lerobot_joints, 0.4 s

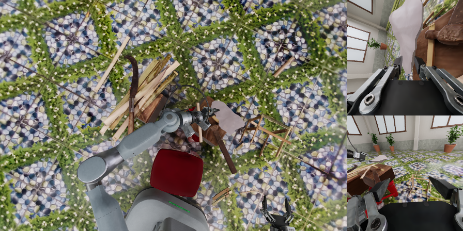R joints -100 61 70 135 41 -33 -24, 419 -316 542, 92 29 -28, 30 -95 0, 101. L joints -16 -40 65 -80 -13 -13 19, 681 95 466, 56 -70 -45, -58 7 -81, 31. Camera 509 282 1317, 6 2 -100, 44 -90 1
{"right_j1.pos": -100.0, "right_j2.pos": 60.8, "right_j3.pos": 70.4, "right_j4.pos": 134.9, "right_j5.pos": 41.1, "right_j6.pos": -33.5, "right_j7.pos": -24.2, "right_grip.pos": 100, "left_j1.pos": -16.4, "left_j2.pos": -39.7, "left_j3.pos": 64.7, "left_j4.pos": -79.8, "left_j5.pos": -13.2, "left_j6.pos": -13.2, "left_j7.pos": 18.8, "left_grip.pos": 30}

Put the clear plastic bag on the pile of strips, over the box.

{"right_j1.pos": -102.7, "right_j2.pos": 58.1, "right_j3.pos": 70.4, "right_j4.pos": 134.9, "right_j5.pos": 44.2, "right_j6.pos": -31.1, "right_j7.pos": -21.2, "right_grip.pos": 100, "left_j1.pos": -15.4, "left_j2.pos": -35.6, "left_j3.pos": 64.2, "left_j4.pos": -91.2, "left_j5.pos": -13.1, "left_j6.pos": 5.7, "left_j7.pos": 11.5, "left_grip.pos": 23}
